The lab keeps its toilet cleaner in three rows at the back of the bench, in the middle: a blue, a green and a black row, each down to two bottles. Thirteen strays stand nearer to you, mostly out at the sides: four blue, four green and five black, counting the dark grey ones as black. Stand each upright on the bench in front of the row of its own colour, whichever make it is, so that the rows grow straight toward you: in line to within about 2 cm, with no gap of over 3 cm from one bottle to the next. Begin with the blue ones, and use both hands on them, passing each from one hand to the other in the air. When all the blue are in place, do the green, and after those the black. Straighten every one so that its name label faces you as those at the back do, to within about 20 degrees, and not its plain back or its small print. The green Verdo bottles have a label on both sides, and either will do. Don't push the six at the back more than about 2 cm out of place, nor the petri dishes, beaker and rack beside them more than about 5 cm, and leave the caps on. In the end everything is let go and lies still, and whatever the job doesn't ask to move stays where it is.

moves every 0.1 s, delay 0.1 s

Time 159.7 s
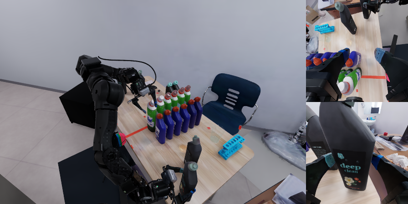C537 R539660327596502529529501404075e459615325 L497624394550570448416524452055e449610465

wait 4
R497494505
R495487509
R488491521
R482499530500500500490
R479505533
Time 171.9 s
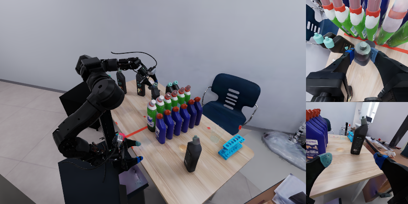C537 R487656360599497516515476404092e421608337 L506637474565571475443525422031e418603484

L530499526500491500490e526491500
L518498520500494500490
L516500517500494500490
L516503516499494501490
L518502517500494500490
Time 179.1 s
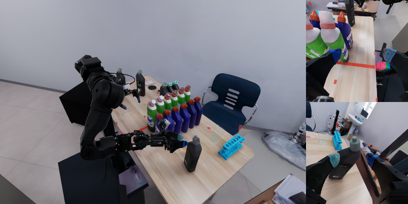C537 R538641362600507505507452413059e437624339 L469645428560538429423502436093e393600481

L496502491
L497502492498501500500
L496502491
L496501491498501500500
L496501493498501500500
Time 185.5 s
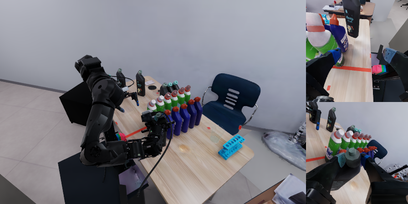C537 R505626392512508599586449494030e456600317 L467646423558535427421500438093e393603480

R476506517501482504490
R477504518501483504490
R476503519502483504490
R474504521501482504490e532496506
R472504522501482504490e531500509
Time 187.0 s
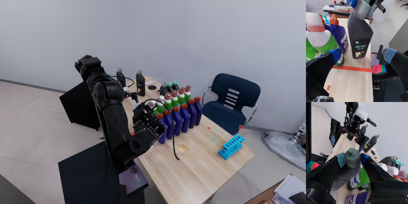C537 R476633413449510585571450549030e480606325 L467646423558535427421500438093e393603480

R492498507501498505490
R493497507501498505490e507501504
R493497507501498505490e509500504
R493498506501498505490
R495498505501500504490
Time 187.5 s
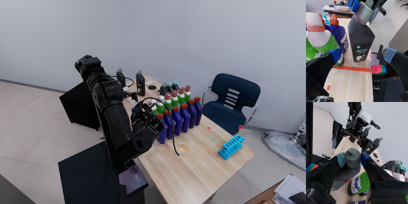C537 R473634416444511582568449553030e481608327 L467646423558535427421500438093e393603480

R498497504501501505490
R499497503500501505490
R498497502501501505490
R498497502501501505490
R498497502501501505490
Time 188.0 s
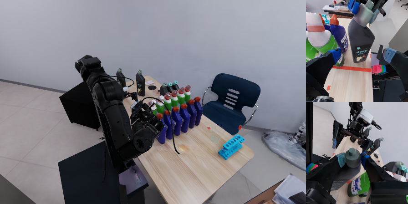C537 R472634416444510582569450552030e482608327 L467646423558535427421500438093e393603480

R499498501500501504490
hold
hold
hold
hold
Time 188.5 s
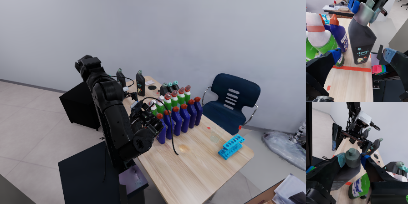C537 R472633416445508583571452552030e481608327 L467646423558535427421500438093e394604479

L503505494
L506509487501499501500
L509511483
L510509484
L510508487
L505505494e501512493
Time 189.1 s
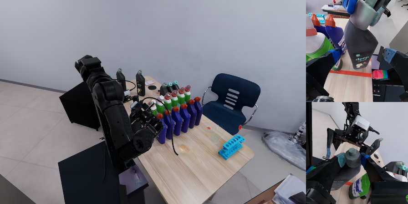C537 R472633416445508583571452552030e481608327 L471649416558535427422500438093e397610477

L504505496e499511492
L506504496
L506504494
L505504495
L505504496
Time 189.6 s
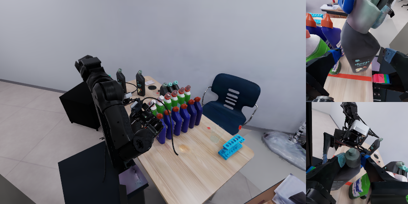C537 R472633416445508583571452552030e481608327 L473651413558536427422499438093e398614475

L505504496
L506504496
L504503498501499501460
L502502500501499500460
L501501501501500500460
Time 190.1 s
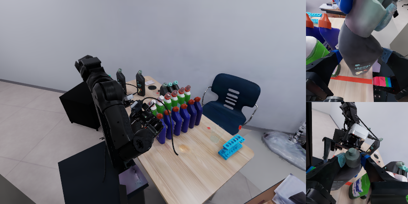C537 R472633416445508583571452552030e481608327 L475652412558536427422499437076e400616474

L500501501501500500460
L500501501501500500460
L500501501501500500460
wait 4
R500500500500500500528
R500500500500500500528
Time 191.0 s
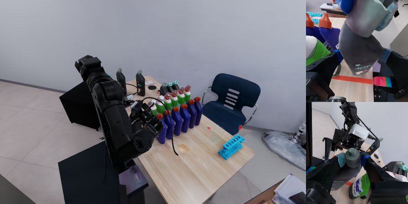C537 R472633416445508583571452552033e481609327 L475653412559537428422500437076e400616474

R500500500500500500524
R500507499497500497506 L503490496495500498490
R500506499498500498500 L504488495495500497490
R500504499 L503492497498500498490
R501503500 L502496499
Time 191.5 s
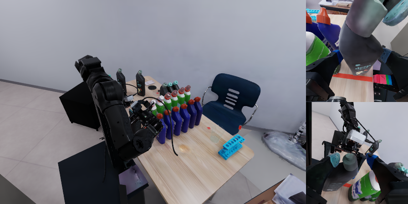C537 R472632417444506583571452551057e482607327 L475654412558539428422500437076e400616474

R508501488 L501498500
R516500476
R523501471498502500500
R524501472497504501500
R526499475496508503500 L502499507500495500490
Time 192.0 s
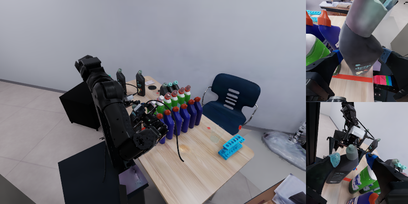C537 R480630406447506585573453549057e484598324 L475653412559538429423500436076e399616474

R528500478495512505500 L504498514500490500490
R529500479494515506500 L504498521500485500490
R530500477493516506500 L504498524500483500490
R520501483494510504500 L502498516500489500490
R519502483494509504500 L503497520500488500490
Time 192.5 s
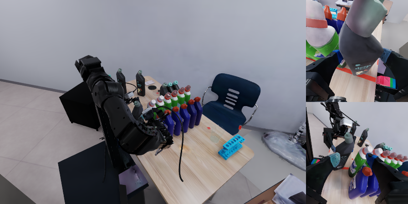C537 R493629398465509593586462536057e486585323 L478652421573538443438500421076e395613474

R525499481495513506500 L505496528500484499490
R517502484495509503500 L508495536501481499490e487493498
R504505492497502501500 L508496538501482500490e488494498
R499503498 L504497522500489500490
R500502499 L505498523501490499490
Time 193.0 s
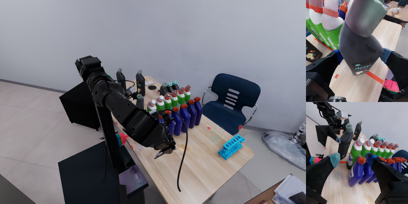C537 R499628393476511596591467527057e490577325 L481650436586537465463500407076e391611474

L509497528501487499490
L509498528502488499490
L511499529502488500490
L513501530501488501490
L515498532503488499490
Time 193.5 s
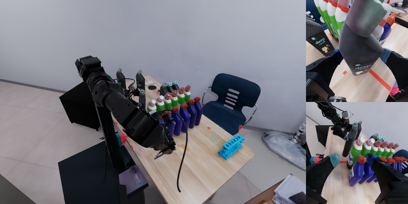C537 R499629393476511596591467526057e490577325 L486649448591537482482497402076e391611473

L519498533503488498490
L521500532502487499490
L521500532502487500490
L522501533503486499490
L524503533503485499490
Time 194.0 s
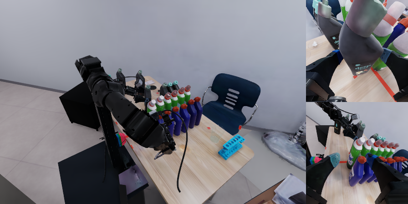C537 R499629393476511596591467526057e490577324 L495649462593536503505498400076e396617471

L519503527503487500490
L520503527503487500490e518517489
L523505528503485499490e522519486
L517503524503488499490
L514505520503491500490
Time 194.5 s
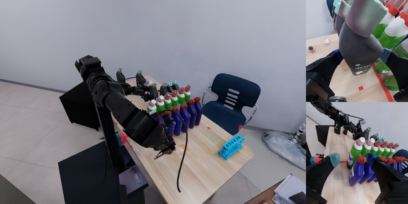C537 R499629393476511596591467526057e490577324 L505653473590536525528497404076e405625467

L513507519503491500490
L512506516503492500490
L506506511504496499490
L503506507504499499490
L501508505503500500490
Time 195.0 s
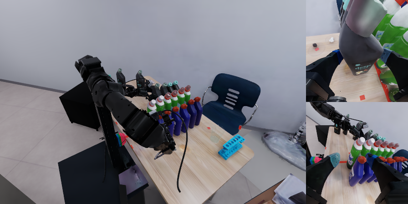C537 R499629393476511596591467526057e490577324 L508657478587536534537498407076e411628464

L500508502
L500507502503501500490
L500507501503501500490
L500508501e501504493
L499510501e501504493
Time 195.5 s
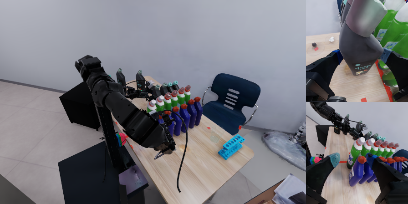C537 R499629393476511596591467526057e490577324 L509660478588534534537498407076e411628463

L497510502
L496510502501500503490
L496510501501500504490
L496509501501500504490
L496509501501500504490
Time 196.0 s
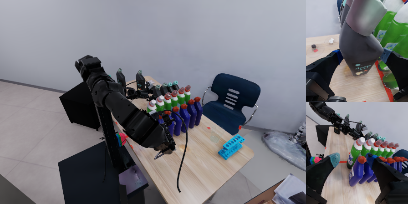C537 R499629393476511596591467526057e490577324 L510660479588532534537498407076e412629461

L496510501501500504490
L496508500501500503490
L497507501
L497506501
L497505501
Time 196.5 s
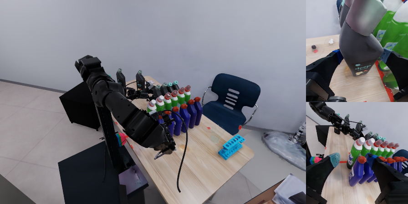C537 R499629393476511596591467526057e490577324 L510660478588532534536500407076e412629461

L497505501
L497505501
L498504501500500502518
L498504501499500502518
L498504501499500502516
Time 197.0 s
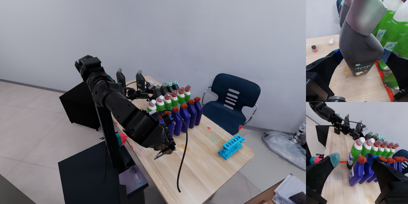C537 R499629393476511596591467526057e490577324 L508663479587536534537500407092e412629461

L503494498
L504493497
L503495498
L502496499
L489493495
